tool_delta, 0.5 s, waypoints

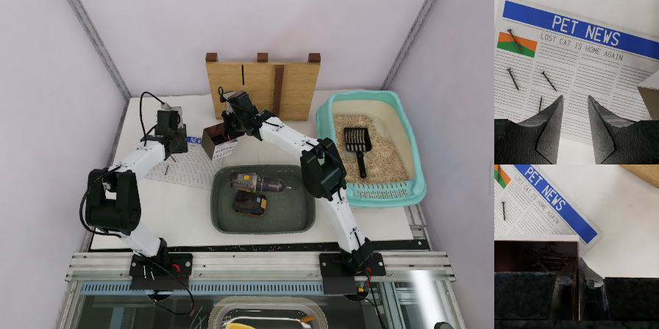R -103 829 634, -56 65 52, 80 25 55, 3. L -279 844 588, -7 73 68, 100 4 7, 29. Camera 949, -3 86 51, 100 3 0

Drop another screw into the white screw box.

R500500500500500500497 L461458555538489450499
